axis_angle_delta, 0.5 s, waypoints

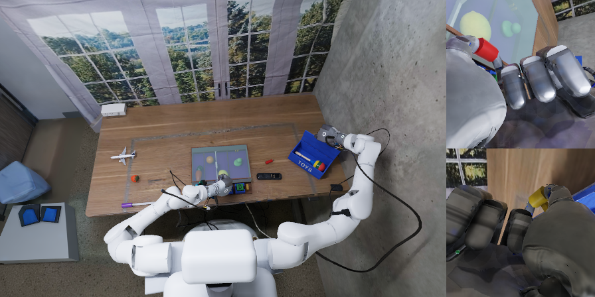R 633 -566 193, 50 -43 -75, -67 -74 -2, 22, tips -42 -151 240, -41 -181 240, -15 -141 140, 8 -146 132, 23 -149 128. L 426 -5 101, 86 7 -50, 7 -100 0, 25, tips -61 144 230, -61 176 231, -27 144 136, -6 144 133, 13 147 129. Camera -112 -8 1353, 51 0 -86, 0 -100 0

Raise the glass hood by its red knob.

right position: -0.1 -0.2 -0.4; rotation: -0.88 0.48 -0.05 0.8; gripper: 4.0; thumb: -0.4 0.7 0.2; index: -0.2 -0.7 0.2
left position: 2.0 0.1 4.6; rotation: -0.15 0.99 -0.01 3.4; gripper: 1.7; thumb: 0.0 0.0 0.0; index: 0.0 0.0 0.0
